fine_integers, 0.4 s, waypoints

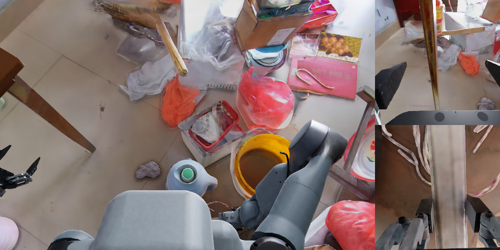R 140 -224 81, 1 13 -99, 100 9 2, 38. L 303 461 534, 90 -34 -28, -36 -93 -3, 101. Camera 39 -39 1431, 37 0 -93, 1 -100 0
14006,-22448,8106,-20639,-22555,-1636,3755,30335,46079,53438,23190,-4596,17496,10140

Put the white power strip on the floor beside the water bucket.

14076,-22044,5833,-20613,-22572,-1714,0,30335,46079,53438,23190,-4596,17496,10140
